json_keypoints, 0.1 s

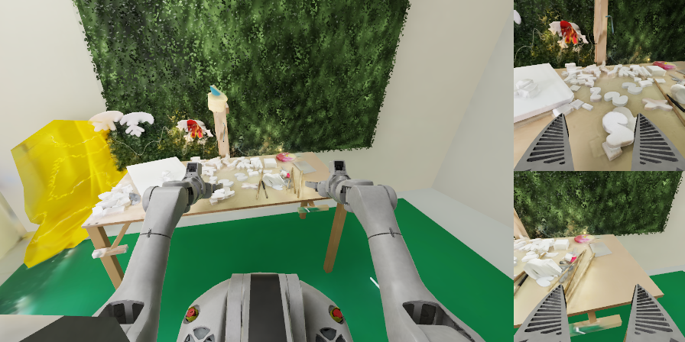R 509 -248 97, 90 -2 -44, -2 -100 1, 118. L 508 239 86, 89 0 -45, 1 -100 1, 118. Base. Camera -248 25 545, 89 0 -46, 0 -100 0
{"right": {"points": [400.8, -245.1, 149.1, 510.1, -178.5, 96.1, 507.4, -316.9, 97.5]}, "left": {"points": [400.4, 239.0, 139.7, 508.1, 170.0, 86.5, 507.1, 308.4, 85.2]}, "base": [0.0, 0.0, 0.000]}

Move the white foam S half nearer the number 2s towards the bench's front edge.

{"right": {"points": [400.8, -245.1, 149.3, 510.1, -178.5, 96.4, 507.5, -316.9, 97.8]}, "left": {"points": [400.4, 239.0, 139.9, 508.1, 170.0, 86.7, 507.2, 308.4, 85.4]}, "base": [9.4, 3.8, -0.015]}
